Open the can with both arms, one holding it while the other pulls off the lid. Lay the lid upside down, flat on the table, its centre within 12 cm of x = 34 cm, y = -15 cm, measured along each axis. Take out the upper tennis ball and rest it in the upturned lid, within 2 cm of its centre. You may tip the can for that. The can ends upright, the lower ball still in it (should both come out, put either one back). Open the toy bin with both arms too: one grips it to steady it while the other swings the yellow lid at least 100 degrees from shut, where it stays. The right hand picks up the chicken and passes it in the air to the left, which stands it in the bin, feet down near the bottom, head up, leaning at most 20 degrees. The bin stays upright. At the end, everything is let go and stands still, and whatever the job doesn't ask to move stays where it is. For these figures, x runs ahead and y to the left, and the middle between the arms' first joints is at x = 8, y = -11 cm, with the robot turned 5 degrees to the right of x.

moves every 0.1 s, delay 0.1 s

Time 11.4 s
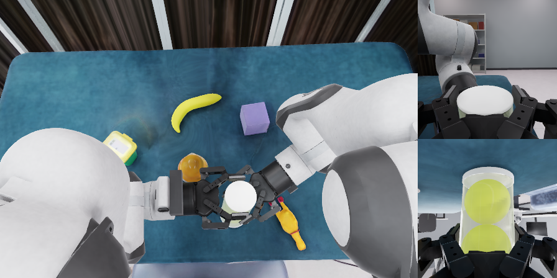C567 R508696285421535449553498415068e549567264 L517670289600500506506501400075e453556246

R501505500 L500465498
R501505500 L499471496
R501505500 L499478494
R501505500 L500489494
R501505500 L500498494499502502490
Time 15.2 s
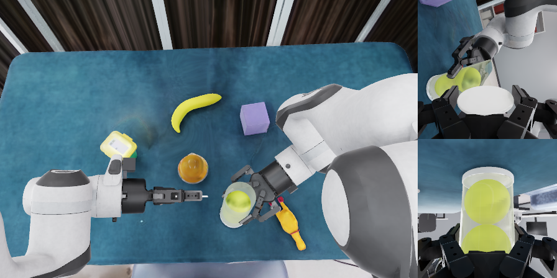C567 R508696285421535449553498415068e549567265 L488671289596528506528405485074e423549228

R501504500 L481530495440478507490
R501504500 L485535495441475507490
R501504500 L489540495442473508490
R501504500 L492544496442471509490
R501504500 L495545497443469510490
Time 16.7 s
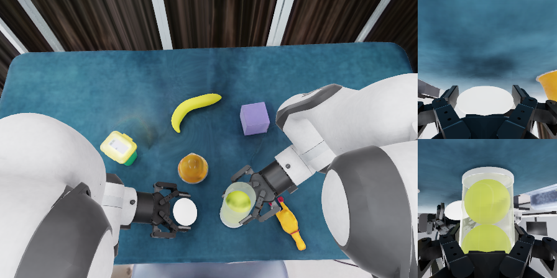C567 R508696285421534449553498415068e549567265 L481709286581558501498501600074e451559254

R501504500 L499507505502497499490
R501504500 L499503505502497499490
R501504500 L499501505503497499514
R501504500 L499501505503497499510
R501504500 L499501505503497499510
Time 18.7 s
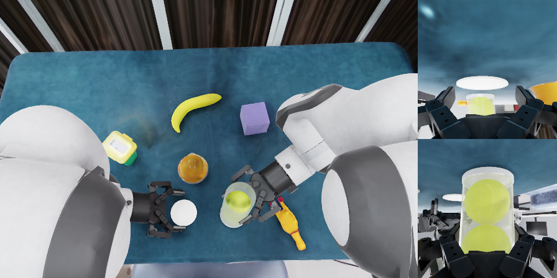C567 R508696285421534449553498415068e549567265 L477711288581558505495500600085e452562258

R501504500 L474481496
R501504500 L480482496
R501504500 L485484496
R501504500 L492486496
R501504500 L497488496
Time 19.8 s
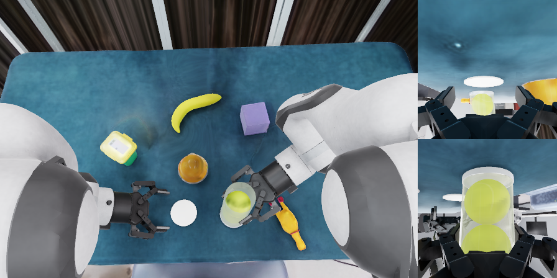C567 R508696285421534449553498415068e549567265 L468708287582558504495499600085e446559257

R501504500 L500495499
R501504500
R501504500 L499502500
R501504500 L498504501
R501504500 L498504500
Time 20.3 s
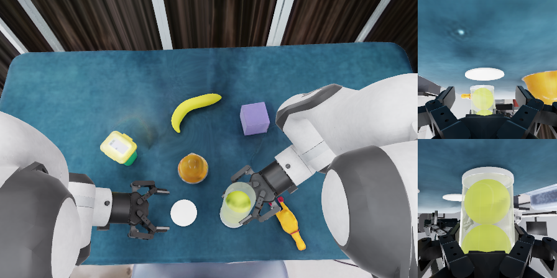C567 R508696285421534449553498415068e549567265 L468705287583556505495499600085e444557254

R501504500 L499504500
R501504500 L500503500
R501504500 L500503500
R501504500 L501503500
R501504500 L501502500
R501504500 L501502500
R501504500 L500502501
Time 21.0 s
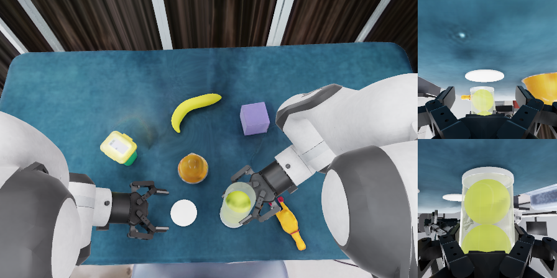C567 R508696285421534449553498415068e549567265 L468706286582557505495499600085e444557254

R501504500 L500502501
R501504500 L500502501
R501504500 L500502501
R501504500 L499502501
R501504500 L499502501
R501501500 L500502501499500501460
R501498500 L501502501499500501460
R501490500501500500490 L502501501500500500461
R500482499 L503501500500500500476
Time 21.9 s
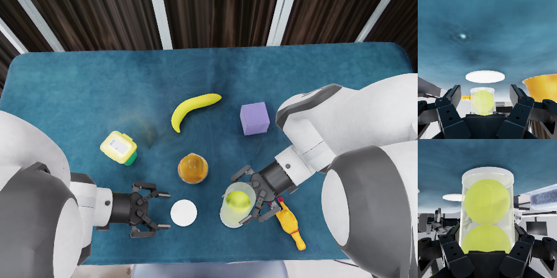C567 R508696285421534449553498415068e549566264 L468706286582557504495500600062e444558254

R500476499503501496490 L502501500500500500491
R500471500505502493490 L502500500
R500470500509504486490
R499469498512507481490
R498472495515509476490
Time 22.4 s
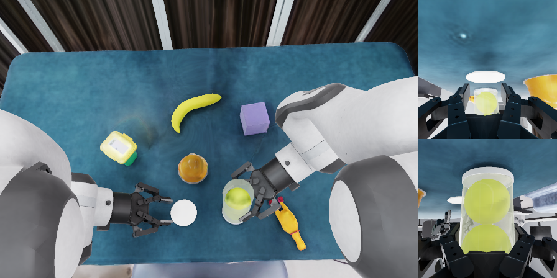C567 R508695288423543453550495414068e549563259 L468706286582557504495500600045e444558254

R497473492517510474490
R497476491517511473490
R496478490517512473490
R498483491516512472490
R499487492515511472490
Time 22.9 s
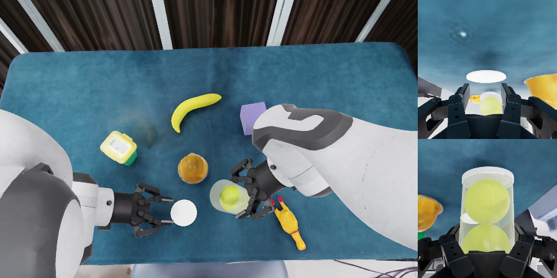C567 R508693289440575473535495407068e551551236 L468706286582557504495500600045e444558254

R502492492513511471490
R503496494511511470490
R503499496510511470490
R503502498510511470490
R504504499509510470490
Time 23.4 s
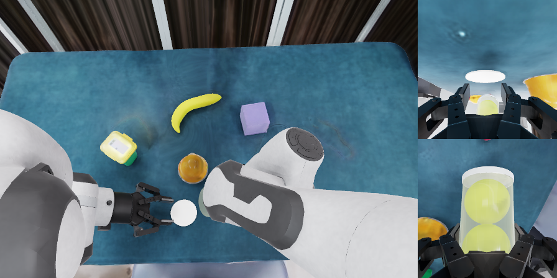C567 R507695288473596490518495402068e551548224 L468706286582557504495500600045e444558254

R506507501509509471490
R510512504508507470490
R511517507507506470490
R508520508505504471490
R503521509503503472490
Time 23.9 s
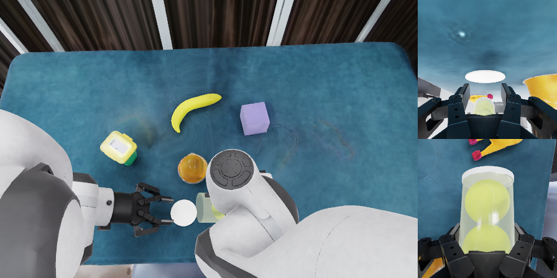C567 R508699286509600500508499400068e547549226 L468706286582557504495500600045e444558254

R498516511502502475490
R495512512501501478490
R493506512502500480490
R493501511502499482490
R493496511503498484490
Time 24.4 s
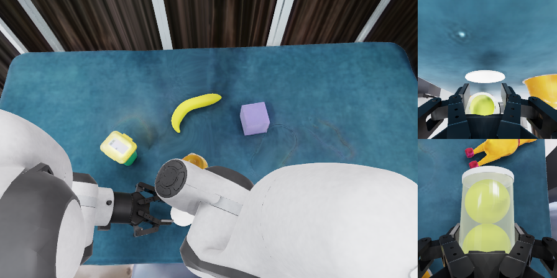C567 R508705286537593499504498400068e540554239 L468706286582557504495500600045e444558254

R495492510503498485490
R498489511504498486490
R499488511504498486490
R500487512504498487490
R500487512504498488490
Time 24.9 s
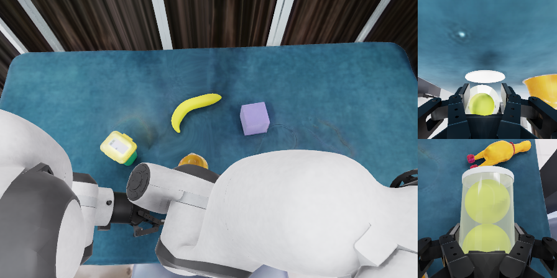C567 R505705285552586499504496400068e535557244 L468706286582557504495500600045e444558254

R500488512504498490490
R501489512504498492490
R502491511504498494490
R503491511504498495490
R503492511504498496490
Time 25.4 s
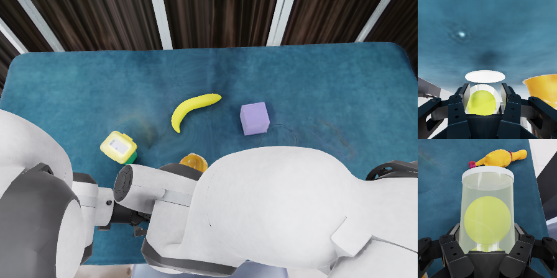C567 R505703285558581499504496400068e532559246 L468706286582557504495500600045e444558254

R503492511504498497490
R502493509504498498490
R501495506502499499490
R501497502
R501498500
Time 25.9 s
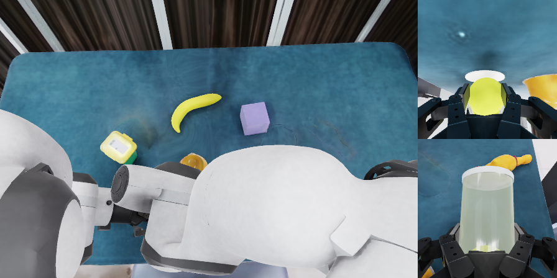C567 R505702288561580503505499400068e532559246 L468706286582557504495500600045e444558254

hold
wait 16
R502500500500500502490
R503501500500500503490
R506503501500500507490
R509506501500500511490
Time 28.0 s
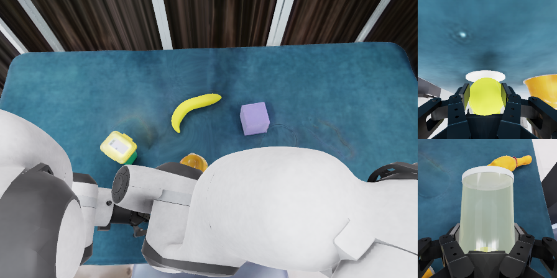C567 R506701288560580503505500400068e533558245 L468706286582557504495500600045e444558254

R513507501499500514490
R516507501498499515490
R517504501498499516490
R516502501498499517490
R514497501498499520490
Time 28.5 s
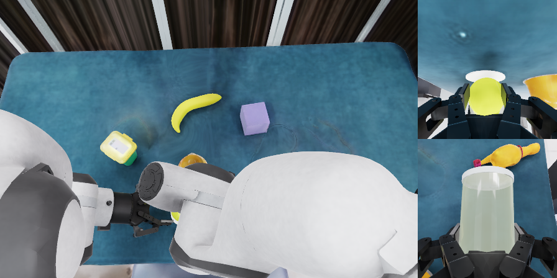C567 R510704288546589503505500400068e539555241 L468706286582557504495500600045e444558254

R512493500498500522490
R506485500498500526490 L498498500
R501478500498500529490 L495496500
R495473500499497531490 L489489500
R491470501499495532490 L484482499
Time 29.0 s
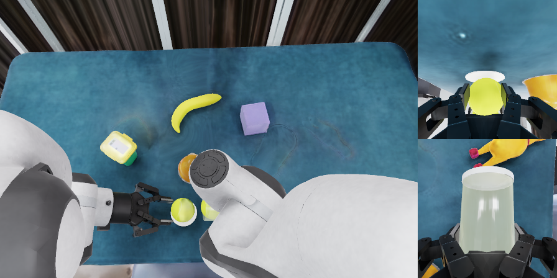C567 R512702288516599498506497400068e546551232 L468706286582558505494500600045e444557253

R491471501499492533490 L479470499502502500500
R489474500498490534490 L477460500504502500500
R488476499497487536490 L476457505515504500460
R488478498495485538490 L477457509525506500460
R488480497493484539490 L476466513538510502460
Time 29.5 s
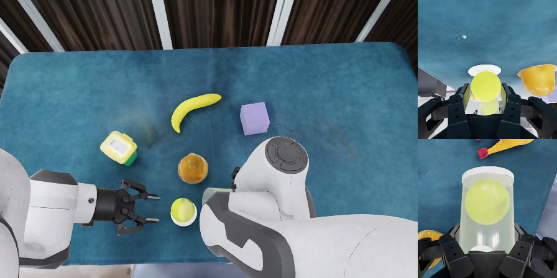C567 R511694288480598495516498401068e551548220 L459698287580559504500492600037e434552244

R488479499492485540490 L474475515547514504470
R487481504491486539490 L471484516551517508486
R488485508490488537490 L469491517552519511500
R490492510488488534490 L468496519552518515500
R492501512486489533490 L468498522553517518500
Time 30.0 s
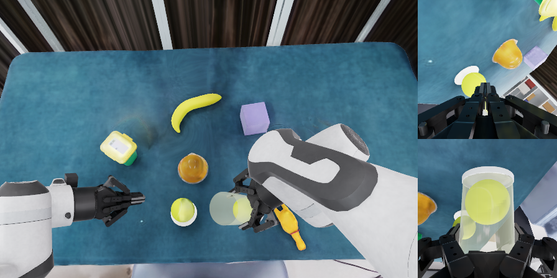C567 R509687282442577475536498407068e557548223 L450691293579556524521438576001e421549229

R495509514485489531490 L468500522552517521500
R496514516484489530490 L467501521551517524499
R497519517486491526490 L465504520548516527499
R497523518488493522490 L464507520547516530499
R497527517492495515490 L463510519545516533499
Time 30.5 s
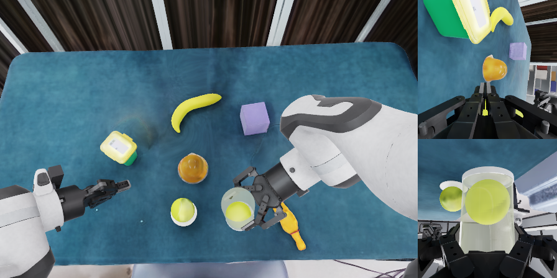C567 R509684281424546454551497414068e554554244 L440690301572553545553416514001e420549229

R497528516496498510490 L463512519543516535499
R496526515498500506490 L463513520541516537499
R495522514499501504490 L462514522540516539499
R495519514500502504490 L463515522537515539499
R495517514500502504490 L463515522533514538499
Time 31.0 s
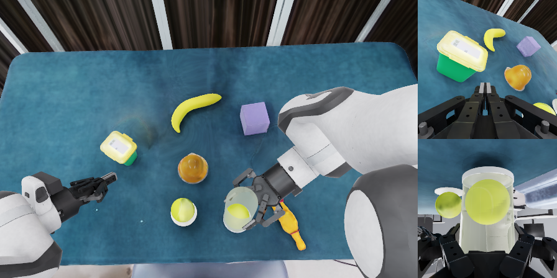C567 R509692281423537448555496417068e551562258 L430692307558551563581456461001e423550235

R495516514500502504490 L469515518525511531499e517512543
R496516514500502503490 L474513515518509524499e513512538
R495514514500503503490 L482510512510506514499
R495512514500503503490 L488506510505503507499
R496511513501503503490 L492504508502501503499
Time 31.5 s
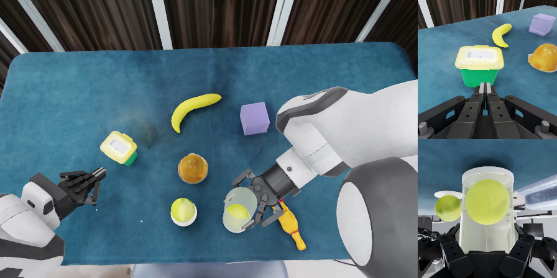C567 R509694281423537447555496417068e551563261 L422695311549550571583497444001e427553244

R496510513501502503490 L494503507
R496510513501503503490 L494503507
R497510511500502503490 L494503506
R498509506 L495503505
R499506502 L496504503
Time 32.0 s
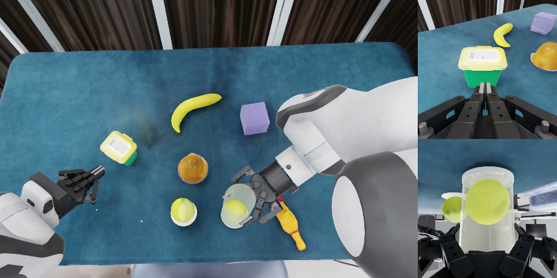C567 R508695284422536450554499416068e550565262 L421695312549550572583499444001e427553246

R500502500 L498503502
L499502501
R500502499
R500502499
R500502499 L501498500
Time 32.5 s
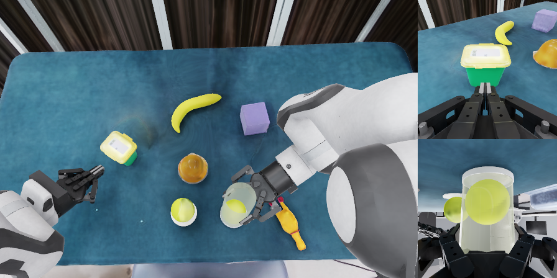C567 R508696285421534449553498415068e550567265 L420697313549551571583500443001e428554249

R500502499 L501498500
R500502499 L501498500
R500502499 L501498500
R500502499 L501498500
R500502499 L501498500
R500502499 L501498500
R500502499 L501498500
R500502499 L501498500
R500502499 L501498500
R500502499 L501498500
R500502499 L501498500
R500502499 L501498500
R500502499501500498517 L501498499
R500502499501500498517
R500502499501500498517
R500501499501500499512 L500500498
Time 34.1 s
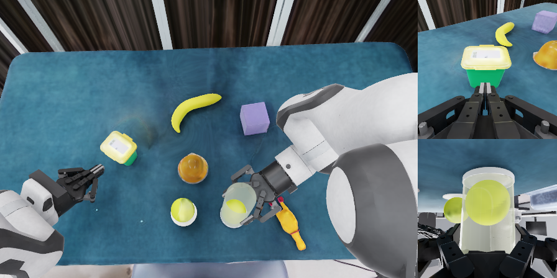C567 R508697285421535449554499416079e550567265 L420696313549550572583500444001e428554248

R499497497 L500501498
R499496497 L499501498
R500496497
R500496498
R500496499
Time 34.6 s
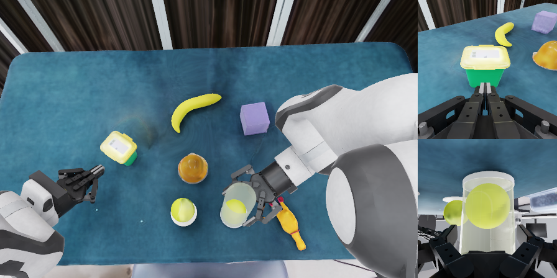C567 R508697285421536449553498416085e550567265 L421696313549550572583500444001e428554248

R500496500
R500496500
R500496500
R500496500
R501497501
R501497501
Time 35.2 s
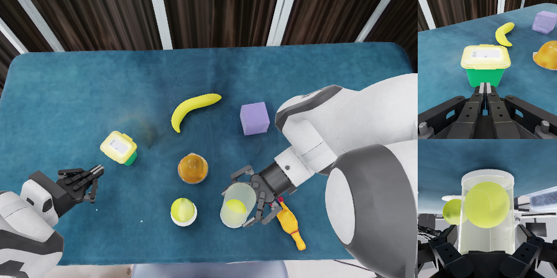C567 R508697284421535449554499416085e550567265 L420696313549550572583500444001e428554248

R501497501
R500497500
R500498500
hold
R503497501
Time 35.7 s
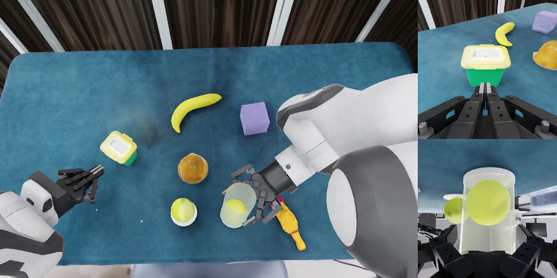C567 R508696285421535450553499415085e550566264 L420696313549550572583500444001e428554248

R506495502
R515488508
R522481512
R528470515500499497500
R532461517501498494500
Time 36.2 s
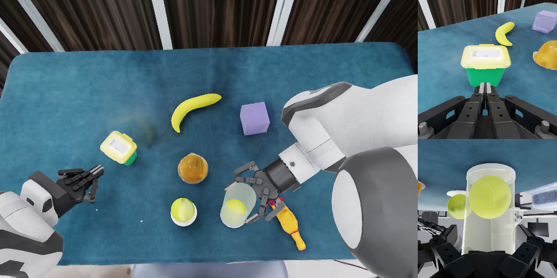C567 R510693287420534451552501415085e551564262 L420696313549550572583500444001e428554248

R528447515505498489500
R523436512508498484500
R507435512509497483500
R494440512510497482500
R473462520509496484500
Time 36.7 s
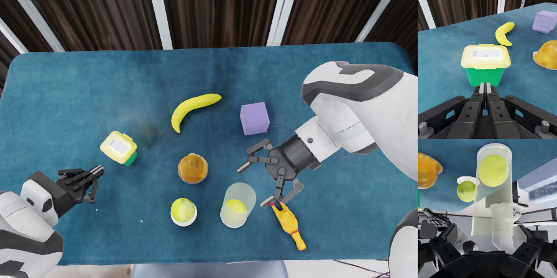C567 R516673294424546454553501415085e555555247 L420696313549550572583500444001e428554248

R457483529507494486500
R444505538504492489500
R436519549501492491500
R431528558500493493500
R429536565499494495500
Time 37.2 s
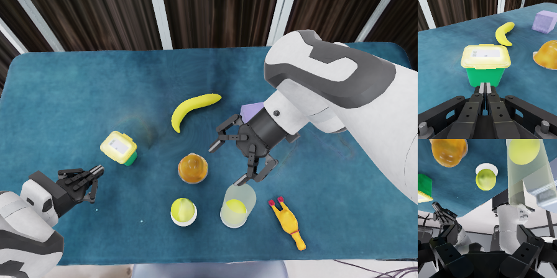C567 R498662303433559454558503419085e553552238 L420696313549550572583500444001e428554248

R429541567498495495500
R428544568498495496500
R428545568498495496500
R427546567499495497500
R427548566500496497500
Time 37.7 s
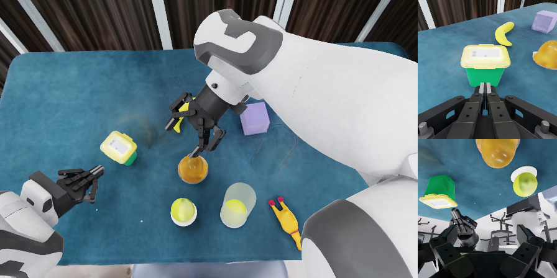C567 R473671322439562450564501424085e540564258 L420696313549550571583500444001e428554248

R428550565500496497500
R434553560500496497500
R441556554500496497500
R456559540499496497500
R470561527499497497500
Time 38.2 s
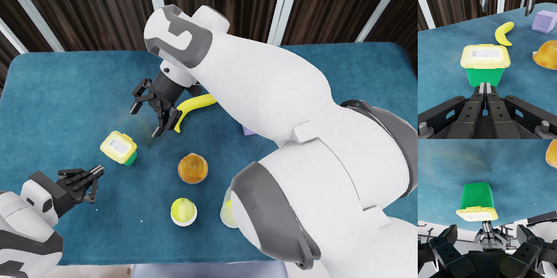C567 R445686340442564449568502427085e527587275 L420696313549550571583500444001e428554248

R484560515499498497500
R493556508499498497500
R498546506
R500538506
R501527507
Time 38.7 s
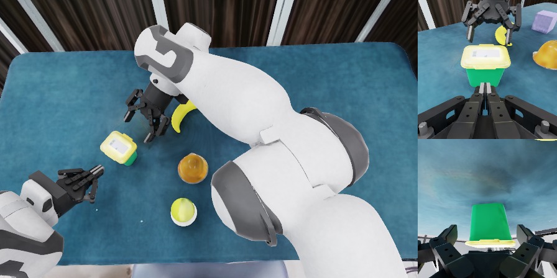C567 R440700341444563446569500428085e522601281 L420696313549550571583500444001e428554248

R502520508
R502515509
R503514509
R503515508
R504516507
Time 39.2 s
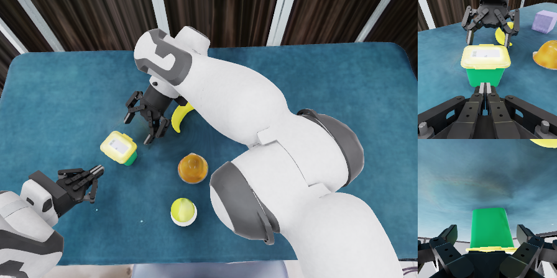C567 R440703341444563446569500428085e522604281 L420696313549550571583500444001e428554248

R503514506
R502510506
R501504505
R501499504
R501496502
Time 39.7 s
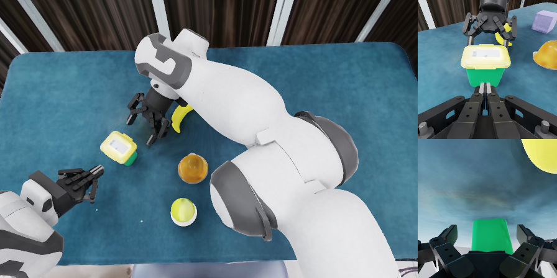C567 R440707342446565447570500429085e522607283 L420696313549550571583500444001e428554248

R500496499
R500497497
R500498495
R501498496
R501499496
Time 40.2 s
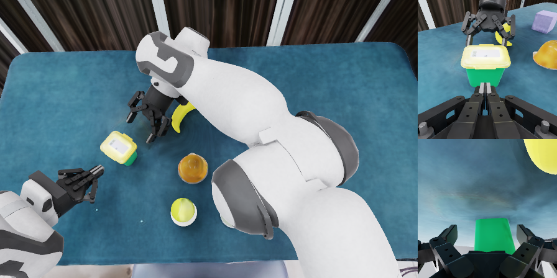C567 R440707343445564447569500428085e522608283 L420696313549550571583500444001e428554248

R502499497
R502499497
R502499498
R502499498
R502499498
R502499498
R501499499
R501498499
hold
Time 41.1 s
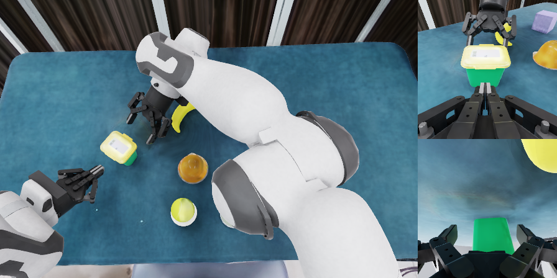C567 R440707343445564446570499428085e522607283 L420696313549550571583500444001e428554248

hold
hold
hold
R500502500
R499502500
